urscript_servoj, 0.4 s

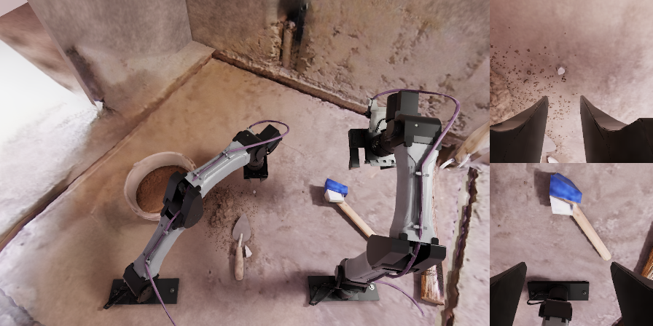R joints -10 86 110 -88 -4 -9, 272 -352 303, 44 0 -90, 0 -100 0, 87. L joints -46 139 134 -70 -11 -44, 358 -47 90, 31 -5 -95, -2 -100 5, 32. Camera -161 -7 965, 56 0 -83, -1 -100 -1
servoj([-0.1796, 1.5013, 1.9115, -1.5346, -0.0778, -0.1583]) # right
rq_move(0) # right
servoj([-0.7997, 2.4237, 2.3415, -1.2278, -0.1890, -0.7612]) # left
rq_move(161) # left

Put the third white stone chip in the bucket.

servoj([-0.8091, 2.4738, 2.3414, -1.2375, -0.2081, -0.7830]) # left
rq_move(158) # left
